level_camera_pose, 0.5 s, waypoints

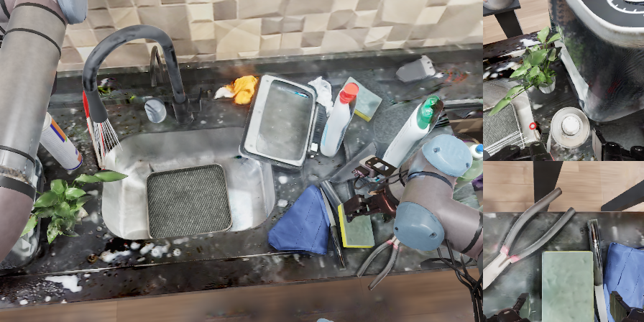R 289 913 294, -20 98 -4, -98 -20 -3, 87. L -458 748 504, -9 92 -37, -97 0 25, 50. Camera 1003, 0 90 44, 100 0 0
R572728324480598496402480497087 L386687376491592463403500525050

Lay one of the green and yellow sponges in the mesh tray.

R570741324480598496402480497088 L386687376491593463403500525050
